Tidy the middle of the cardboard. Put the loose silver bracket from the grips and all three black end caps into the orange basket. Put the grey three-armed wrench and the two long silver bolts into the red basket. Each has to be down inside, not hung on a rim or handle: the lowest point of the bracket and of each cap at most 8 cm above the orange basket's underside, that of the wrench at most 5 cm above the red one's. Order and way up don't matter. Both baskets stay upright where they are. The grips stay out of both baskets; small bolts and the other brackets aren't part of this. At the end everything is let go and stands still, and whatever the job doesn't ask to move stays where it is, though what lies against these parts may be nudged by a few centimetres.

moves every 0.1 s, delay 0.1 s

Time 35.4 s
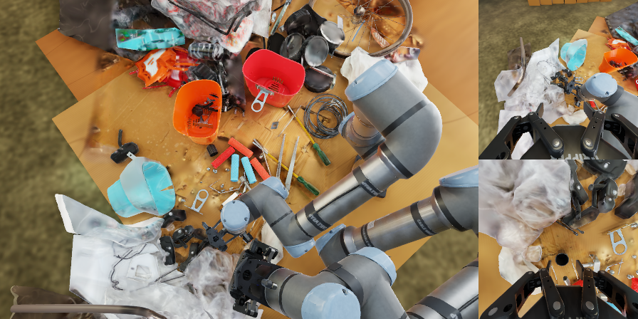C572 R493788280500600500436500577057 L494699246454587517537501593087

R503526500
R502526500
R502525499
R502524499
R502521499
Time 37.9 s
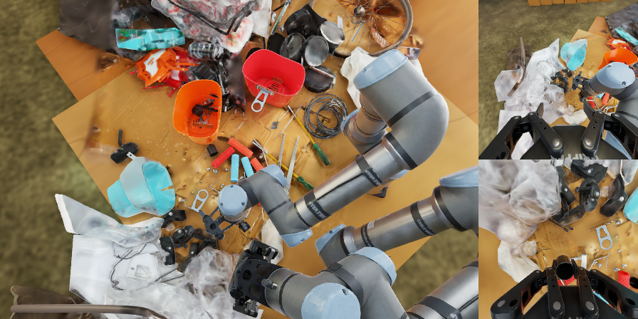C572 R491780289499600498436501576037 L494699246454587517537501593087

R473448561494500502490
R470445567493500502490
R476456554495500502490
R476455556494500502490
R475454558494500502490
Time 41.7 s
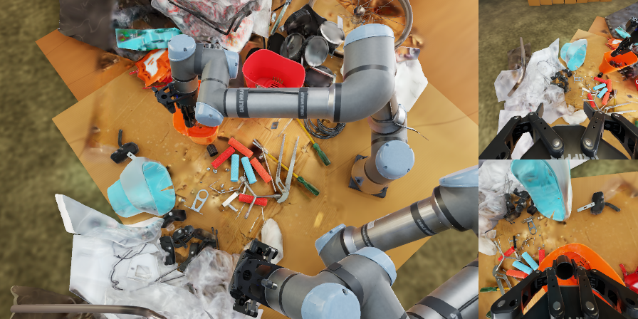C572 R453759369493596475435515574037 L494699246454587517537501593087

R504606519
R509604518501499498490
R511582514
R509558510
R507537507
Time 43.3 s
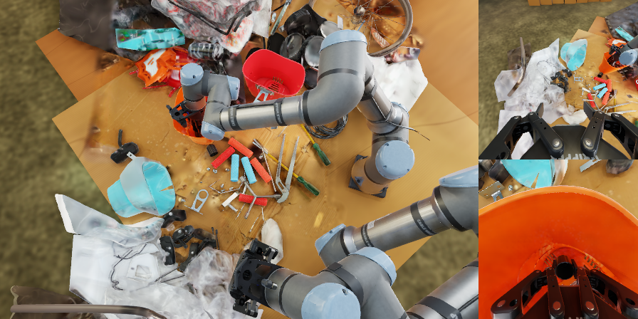C572 R455798376495597476434515574037 L494699246454587517537501593087

R499498500500500500517
R499498500500500501517
R499483500500500501513
R499469500
R500447499
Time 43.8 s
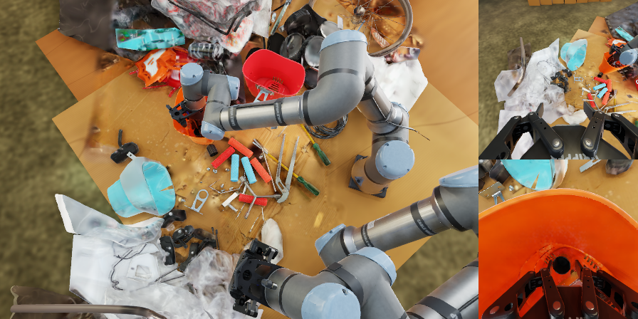C572 R455797376495597476434515574053 L494699246454587517537501593087

R500431499
R503419496500499500505
R506413492501499500505
R514417480505492500505
R522422470509486500505
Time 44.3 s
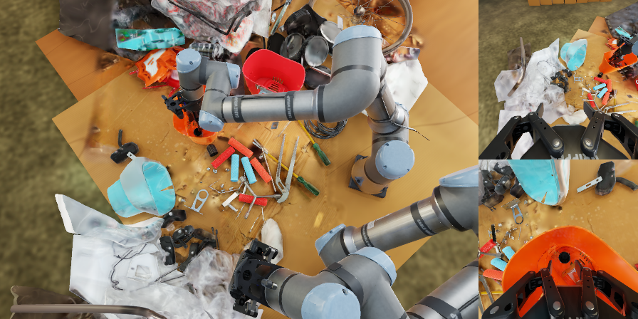C572 R456774375495597476434515573058 L494699246454587517537501593087

R530430458513480500500
R536436450515476500500
R541441444516474499500
R533457456513480499500
R534458455513480500500
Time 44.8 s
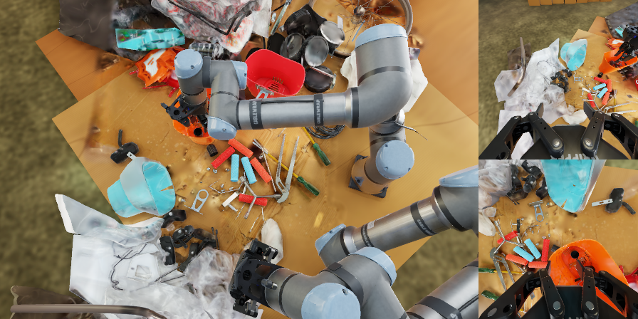C572 R464755363499599488421506561059 L494699246454587517537501593087

R534459455513480500500
R536456452514478500500
R529466462511483500500
R520476474507488500500
R512487485504493500500
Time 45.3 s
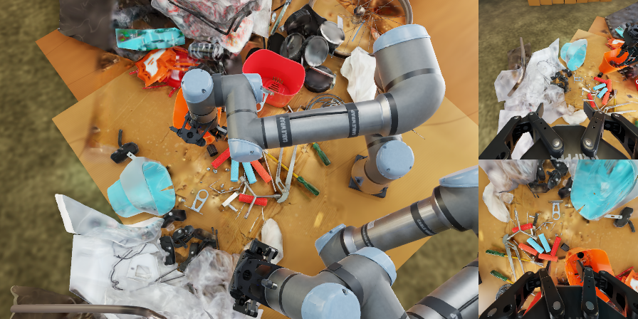C572 R474742349500600502409499542059 L494699246454587517537501593087

R506494493502496499500
R504498496
R502500498
hold
hold
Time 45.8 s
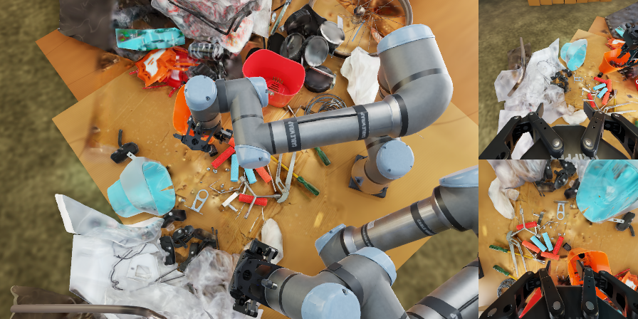C572 R476740347501600504408499539059 L494699246454587517537501593087

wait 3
R497508501501498501500
R492526503506491502500
R486552505512480503500
R483580507519469503500
R482601509525459502500
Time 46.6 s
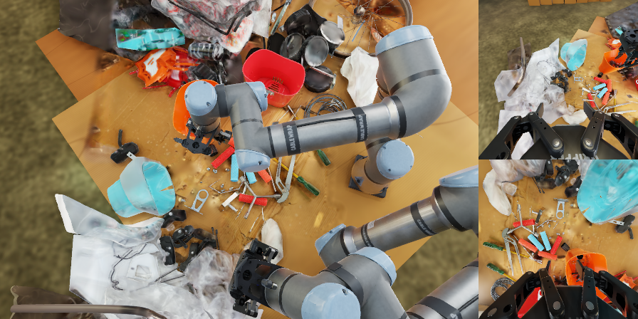C572 R474745347499600508405496532059 L494699246454587517537501593087

R486611511530453501500
R493611512533450500500
R501601513533452498500
R507583513530458498500
R509561511524468497500
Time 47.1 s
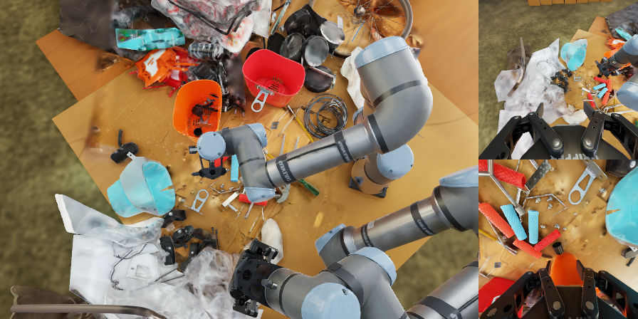C572 R470779351486592537402494479059 L494699246454587517537501593087

R508539508516479498500
R506522505510488498500
R504512502505493499500
R503506501502497499500
R502504500
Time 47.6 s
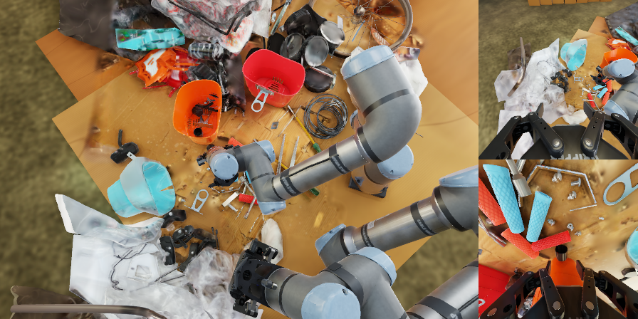C572 R471788353481587546408500462059 L494699246454587517537501593087

R502503500
R501502500
hold
hold
hold
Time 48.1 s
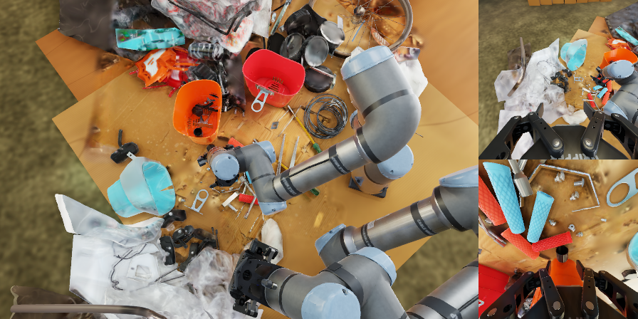C572 R472789353481587546408500461059 L494699246454587517537501593087

hold
R499504503500499500500
R497509507500498500500
R496514510500497500500
R495517513500496500500
R495519513
R495520513
R495520513
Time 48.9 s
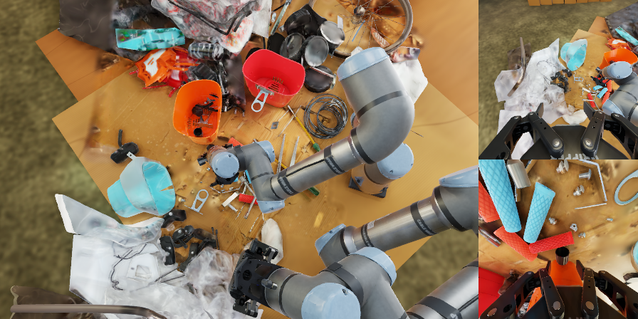C572 R471793355479587545409500458059 L494699246454587517537501593087

R495521513
R495520512
R495519512
R496516510
R496514509
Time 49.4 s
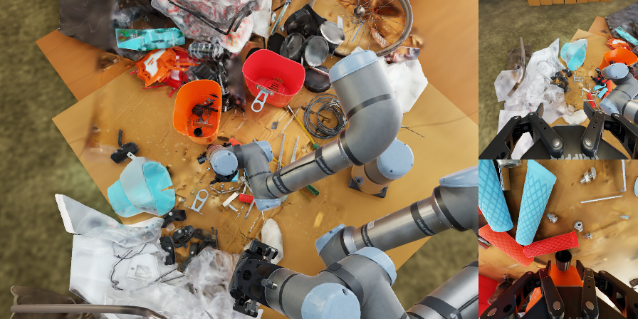C572 R469799358479587545410501457059 L494699246454587517537501593087

R496510507
R497507505
R497504504
R498503503
R498501502500500501460
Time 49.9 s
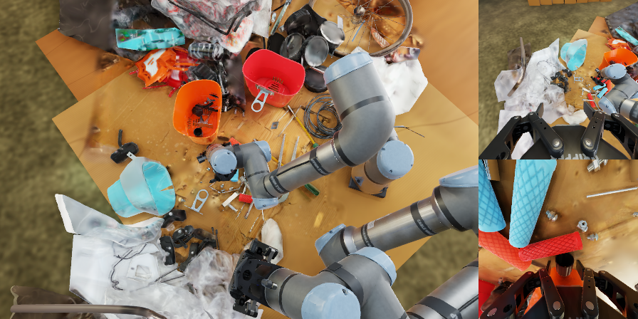C572 R469802360479587545410501457058 L494699246454587517537501593087

R499500501500500501460
R499499501500500501460
hold
R500499501500500500460
R500499501500500500464
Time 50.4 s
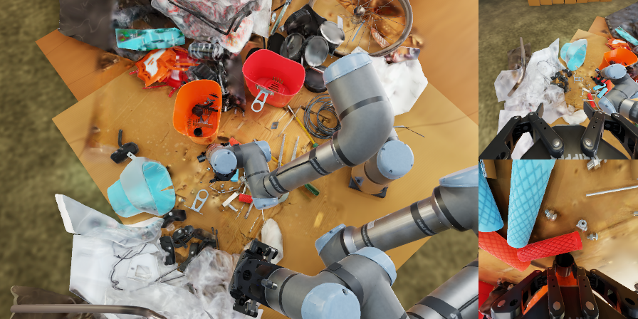C572 R468802360479587545410500457036 L494699246454587517537501593087

R504486494500500500464
R507474487500500500464
R512454476
R515439467
R516426467
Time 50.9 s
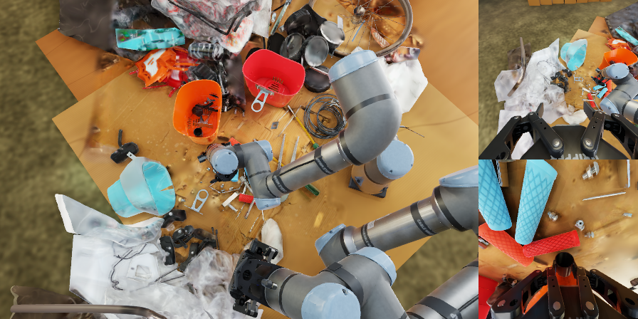C572 R470797358479587545410500457036 L494699246454587517537501593087

R515417470
R511434478
R506441487497494497490
R502449495495487494490
R498451503492481492490
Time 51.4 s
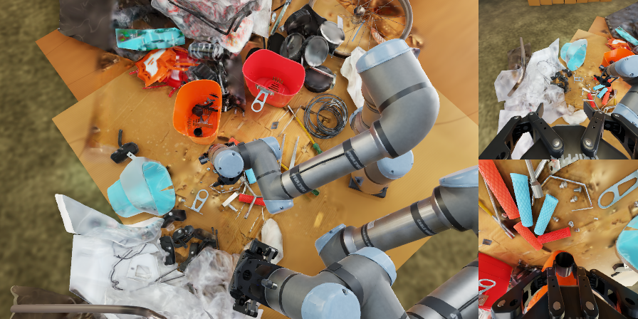C572 R473777351479587544410501456036 L494699246454587517537501593087

R495451510490477490490
R493451516489474489490
R491451521488473489490
R489451524488472488490
R488451526488472488490
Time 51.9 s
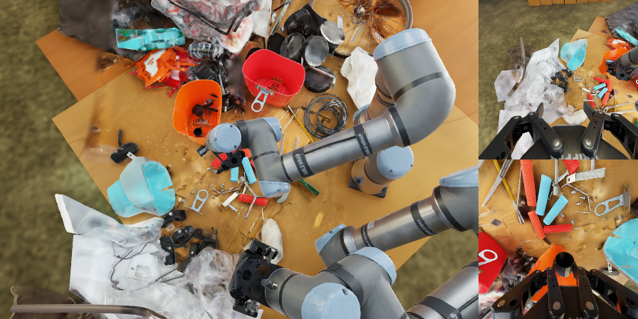C572 R472761355480594529425504434036 L494699246454587517537501593087

R488451527488472488490
R488451528488472489490
R489453527488473489490
R489455527489474489490
R492466520491481492490
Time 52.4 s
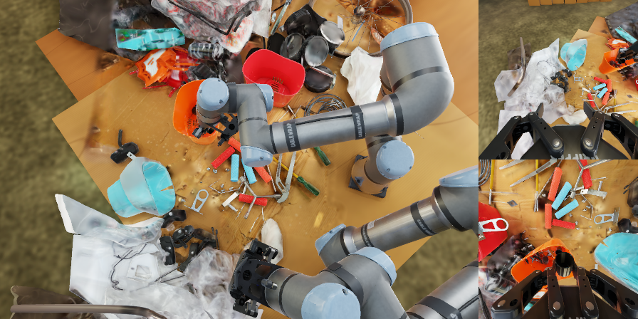C572 R468747363486598512447502415036 L494699246454587517537501593087

R494477513494487494490
R497487507497493497490
R498493503498496498490
R499497501
hold
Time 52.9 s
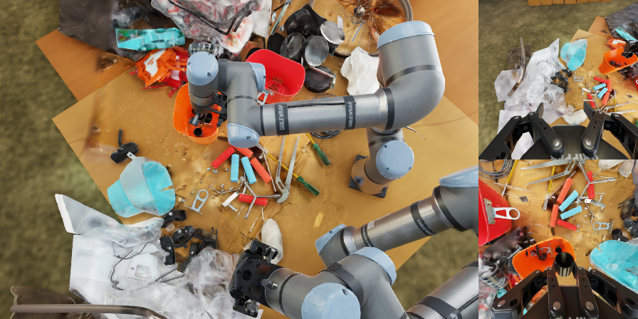C572 R467742366489599505457500410036 L494699246454587517537501593087

hold
hold
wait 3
R498511503500498499490
R492538512500493495490
R486576525498485490490
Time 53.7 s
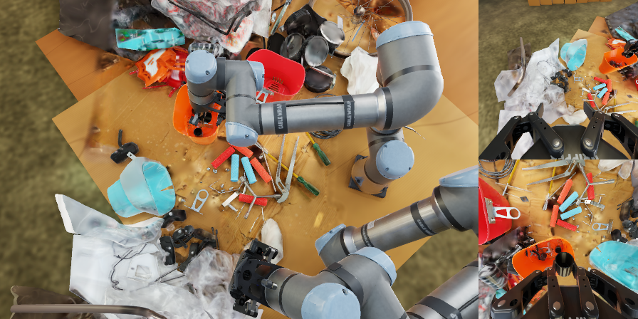C572 R467742367490599505458500409036 L494699246454587517537501593087

R484615538496478484490
R487600534496481486490
R491615539494479485490
R497615538492479486490
R501602533492482488490
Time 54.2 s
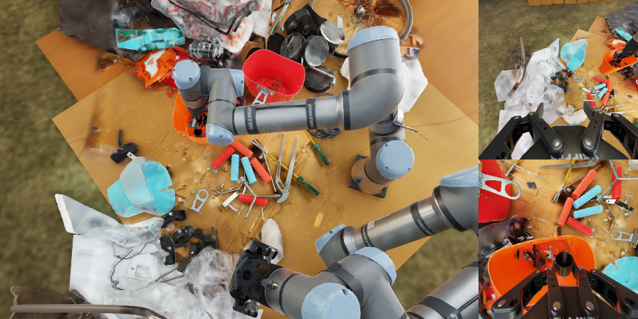C572 R463770376503600501476501403036 L494699246454587517537501593087

R502575524494487492490
R502547515496492495490
R501525509498495497490
R501512505
R500505502
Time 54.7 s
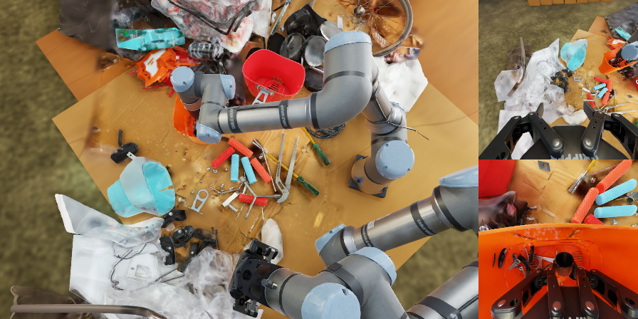C572 R464791383512599496489497401036 L494699246454587517537501593087

R500503501
hold
hold
hold
hold
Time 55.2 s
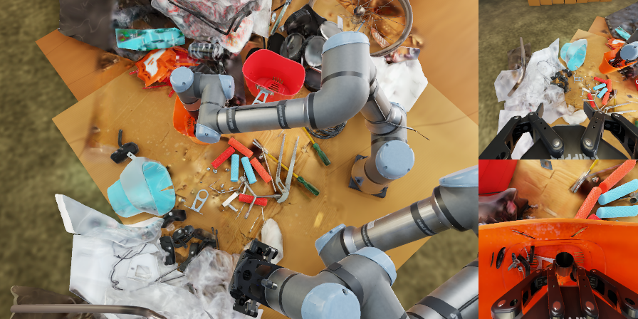C572 R464792383513599496490497401036 L494699246454587517537501593087

hold
R500499500500501501517
R500498500500501501517
R500498500500501501517
R501498500500500500517
R500484500500500500513
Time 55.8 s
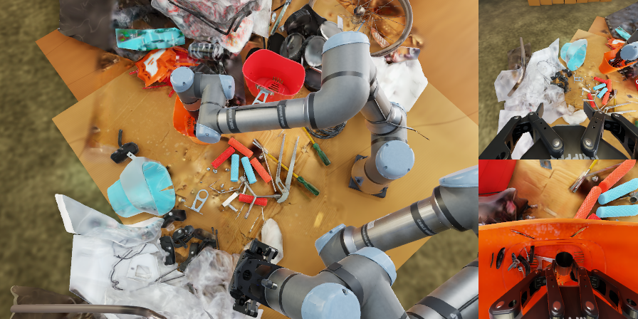C572 R464792383512599496489497401053 L494699246454587517537501593087

R499471501
R501451496500501499500
R503434491499503499500
R512430478498510496477
R521430465496516494477
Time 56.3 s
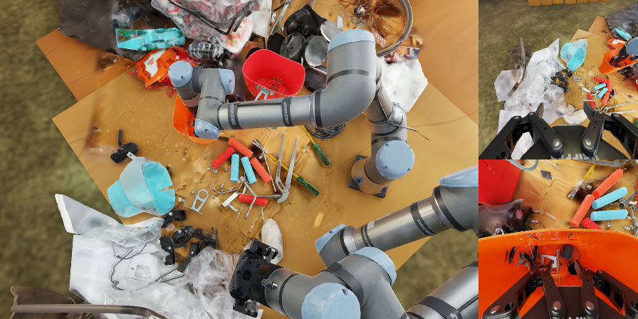C572 R464782382513599495487497401053 L494699246454587517537501593087

R530434453495521492477
R536438445494525490490
R538442442494526490492
R539445442494526489500
R530459456495520492500
